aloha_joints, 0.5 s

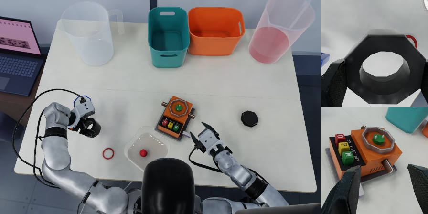R joints -4 -79 8 -47 58 24 -9, 281 -114 144, 78 51 -36, 61 -73 30, 50. L joints -94 83 -104 33 -54 16 -78, 278 287 113, 4 -42 -91, -81 -54 21, 64. Camera -16 21 990, 41 1 -91, 5 -100 1
[-1.646, 1.441, -1.811, 0.584, -0.940, 0.286, -1.364, 0.78, -0.078, -1.386, 0.139, -0.818, 1.010, 0.412, -0.164, 0.61]

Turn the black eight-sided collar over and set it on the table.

[-1.751, 1.300, -1.729, 0.535, -1.144, 0.657, -1.374, 0.58, 0.178, -1.268, 0.093, -0.706, 0.730, -0.021, 0.106, 0.78]
